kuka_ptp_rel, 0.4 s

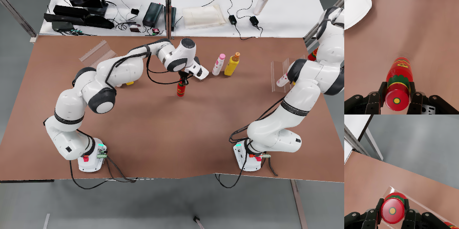R joints -20 35 -24 -68 4 120 30, 627 -1035 340, 15 -37 -92, -93 -37 -1, 36. L joints -52 38 -8 -75 6 111 19, 405 -82 203, 0 0 -100, -98 -20 0, 37. Camera -205 0 1213, 35 -1 -94, 0 -100 1

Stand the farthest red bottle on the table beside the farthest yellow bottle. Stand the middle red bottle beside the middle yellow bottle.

R: PTP_REL {A1 0.13, A2 0.12, A3 -0.20, A4 0.02, A5 0.14, A6 0.05, A7 -0.05}
R: GRIP(0.2)
L: GRIP(0.4)
